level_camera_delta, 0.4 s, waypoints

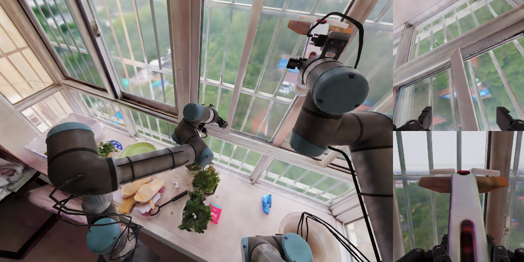R 369 233 520, 37 24 90, 92 0 -39, 51. L 152 629 677, 51 63 58, -65 -16 74, 88. Camera 1431, 2 74 67, 100 -3 0

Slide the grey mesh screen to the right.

R500500500500500500460 L522517508501488488499
